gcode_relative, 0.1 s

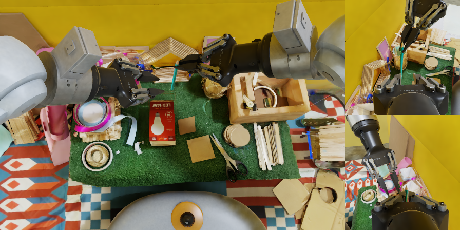R 531 20 311, 21 78 -59, 97 -25 1, 7. L 504 65 270, 23 -62 -75, -93 -36 1, 30. Camera 308 41 776, 25 -1 -97, -3 -100 0

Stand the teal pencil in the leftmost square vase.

T1 G91 G1 X0.3 Y-3.0 Z-0.6 A-0.3 B0.0 C0.1 S0.0
T2 G91 G1 X3.8 Y-12.6 Z-10.6 A-0.2 B0.0 C-0.9 S30.3
